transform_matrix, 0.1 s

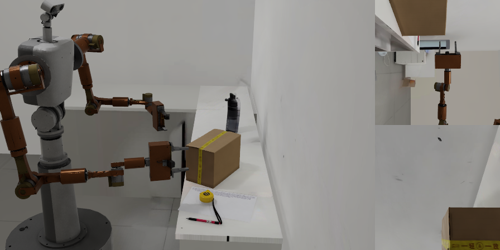R 692 -264 207, 97 26 0, 1 -1 -100, 84. L 525 338 151, 47 -88 0, -1 -1 100, 84. Base. Head 0 34. Camera 826 -1840 934, -8 94 -34, 100 8 0
right matrix: 0.260 0.005 0.966 0.692 -0.966 -0.011 0.260 -0.264 0.012 -1.000 0.002 0.207; gripper: 0.084
left matrix: 0.883 -0.011 0.469 0.525 0.469 -0.006 -0.883 0.338 0.013 1.000 0.000 0.151; gripper: 0.084
base: 0.000 0.000 0.000
head: 0.000 0.592

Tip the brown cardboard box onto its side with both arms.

left matrix: 0.883 -0.012 0.469 0.525 0.469 -0.008 -0.883 0.338 0.014 1.000 -0.001 0.151
base: 0.010 0.003 0.000
